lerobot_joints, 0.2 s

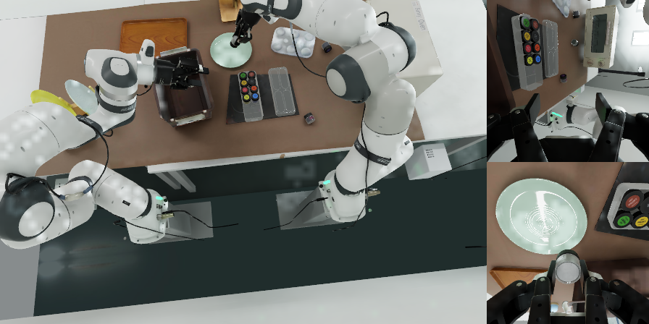R joints 24 21 0 -98 32 124 94, 583 -35 138, -5 45 -89, -100 -7 2, 33. L joints -39 -34 10 -155 -73 132 20, 348 96 250, 7 -88 -47, 2 -47 88, 71. Camera -209 7 1086, 28 -2 -96, -10 -99 -1
{"right_j1.pos": 24.3, "right_j2.pos": 20.6, "right_j3.pos": -0.1, "right_j4.pos": -98.1, "right_j5.pos": 32.3, "right_j6.pos": 123.7, "right_j7.pos": 94.3, "right_grip.pos": 38, "left_j1.pos": -38.9, "left_j2.pos": -34.4, "left_j3.pos": 10.3, "left_j4.pos": -155.3, "left_j5.pos": -73.1, "left_j6.pos": 132.2, "left_j7.pos": 20.4, "left_grip.pos": 81}

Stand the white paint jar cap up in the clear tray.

{"right_j1.pos": 20.8, "right_j2.pos": 12.8, "right_j3.pos": 2.2, "right_j4.pos": -108.9, "right_j5.pos": 44.2, "right_j6.pos": 125.5, "right_j7.pos": 83.7, "right_grip.pos": 0, "left_j1.pos": -43.3, "left_j2.pos": -30.1, "left_j3.pos": 13.5, "left_j4.pos": -155.5, "left_j5.pos": -85.4, "left_j6.pos": 131.7, "left_j7.pos": 31.4, "left_grip.pos": 81}
